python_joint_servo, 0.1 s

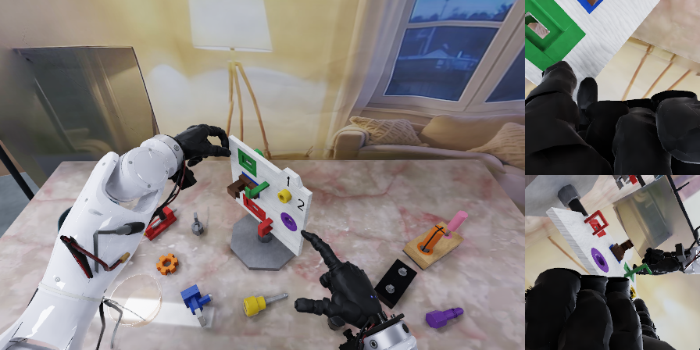R joints -122 -63 78 -113 -43 -16 -21, 340 -90 197, 19 97 -12, -98 18 -7, 96, tips -63 -92 178, -64 -214 185, -18 -134 104, -4 -136 98, 14 -135 95. L joints 61 -74 -73 -87 34 16 -28, 611 70 291, 19 -97 -16, 94 22 -26, 11, tips 16 146 189, 15 165 178, 1 131 108, 14 131 99, 30 132 94. Camera 91 -13 720, 71 0 -71, 1 -100 0
right.servo_j([-2.133, -1.102, 1.369, -1.970, -0.742, -0.272, -0.358])
right.gripper.move(0.096)
right.move_thumb(-0.063, -0.092, 0.178)
right.move_index(-0.064, -0.214, 0.185)
right.move_middle(-0.018, -0.134, 0.104)
right.move_ring(-0.004, -0.136, 0.098)
right.move_little(0.014, -0.135, 0.095)
left.servo_j([1.070, -1.289, -1.275, -1.522, 0.585, 0.275, -0.490])
left.gripper.move(0.011)
left.move_thumb(0.016, 0.146, 0.189)
left.move_index(0.015, 0.165, 0.178)
left.move_middle(0.001, 0.131, 0.108)
left.move_ring(0.014, 0.131, 0.099)
left.move_little(0.030, 0.132, 0.094)

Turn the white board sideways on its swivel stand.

left.servo_j([0.936, -1.326, -1.240, -1.321, 0.553, 0.130, -0.516])
left.gripper.move(0.012)
